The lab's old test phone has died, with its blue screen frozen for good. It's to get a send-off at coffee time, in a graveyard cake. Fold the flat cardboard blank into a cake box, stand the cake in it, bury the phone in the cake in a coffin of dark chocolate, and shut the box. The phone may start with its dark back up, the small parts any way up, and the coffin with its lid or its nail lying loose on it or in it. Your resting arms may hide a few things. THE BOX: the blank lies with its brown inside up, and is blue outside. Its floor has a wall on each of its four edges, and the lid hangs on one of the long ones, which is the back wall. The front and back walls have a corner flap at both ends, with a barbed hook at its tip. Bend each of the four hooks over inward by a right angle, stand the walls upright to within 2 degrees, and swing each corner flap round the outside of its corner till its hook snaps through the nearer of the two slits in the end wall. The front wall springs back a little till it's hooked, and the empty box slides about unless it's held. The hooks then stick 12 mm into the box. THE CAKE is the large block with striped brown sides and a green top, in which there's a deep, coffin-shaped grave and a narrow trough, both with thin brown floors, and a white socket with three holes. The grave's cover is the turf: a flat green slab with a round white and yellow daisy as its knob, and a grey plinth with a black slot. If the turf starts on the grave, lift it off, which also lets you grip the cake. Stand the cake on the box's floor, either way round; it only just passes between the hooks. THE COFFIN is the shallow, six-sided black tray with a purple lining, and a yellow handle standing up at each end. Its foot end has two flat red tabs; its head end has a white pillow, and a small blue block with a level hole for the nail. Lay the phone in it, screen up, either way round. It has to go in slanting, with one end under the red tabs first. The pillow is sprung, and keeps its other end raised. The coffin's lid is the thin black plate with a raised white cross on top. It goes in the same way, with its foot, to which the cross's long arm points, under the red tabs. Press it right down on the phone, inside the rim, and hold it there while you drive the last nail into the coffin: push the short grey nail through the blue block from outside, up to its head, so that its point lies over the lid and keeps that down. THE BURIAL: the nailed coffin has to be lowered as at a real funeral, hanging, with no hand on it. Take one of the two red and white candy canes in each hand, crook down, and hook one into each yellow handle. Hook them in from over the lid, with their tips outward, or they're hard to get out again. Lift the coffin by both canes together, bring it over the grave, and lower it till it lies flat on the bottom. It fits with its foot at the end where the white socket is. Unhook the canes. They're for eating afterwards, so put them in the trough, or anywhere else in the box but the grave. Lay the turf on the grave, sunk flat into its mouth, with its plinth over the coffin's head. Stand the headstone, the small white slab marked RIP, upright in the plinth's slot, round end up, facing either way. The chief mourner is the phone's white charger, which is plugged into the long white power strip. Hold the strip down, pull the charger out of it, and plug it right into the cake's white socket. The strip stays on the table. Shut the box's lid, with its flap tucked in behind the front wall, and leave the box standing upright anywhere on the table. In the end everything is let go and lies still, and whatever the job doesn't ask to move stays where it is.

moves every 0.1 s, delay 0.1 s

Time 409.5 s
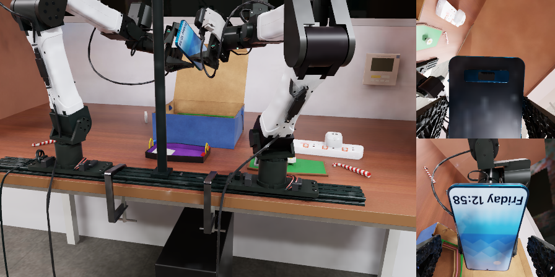C518 R491515498416512554521416551087 L493523512597517484522415548076

R506496501502503499500 L497501504
R506496501502503499500 L497501504
R506496500502502500500 L497501504
R506495500503502500500 L497501503
